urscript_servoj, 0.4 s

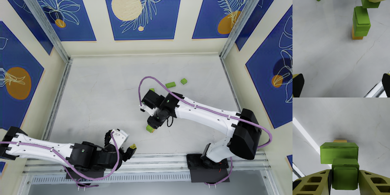R joints 56 87 68 -57 0 3, 180 -46 123, 13 19 -97, 79 -62 -1, 31. L joints -98 44 24 -37 -44 -45, 91 98 118, 63 -50 -60, -62 -78 -1, 92. Camera -112 -6 851, 51 0 -86, -2 -100 -1
servoj([0.9740, 1.5177, 1.1843, -0.9981, 0.0043, 0.0597]) # right
rq_move(170) # right
servoj([-1.7112, 0.7662, 0.4274, -0.6408, -0.7704, -0.7845]) # left
rq_move(2) # left

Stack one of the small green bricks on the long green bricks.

servoj([0.9944, 1.5141, 1.1631, -0.9627, 0.0239, 0.0743]) # right
rq_move(205) # right
rq_move(0) # left
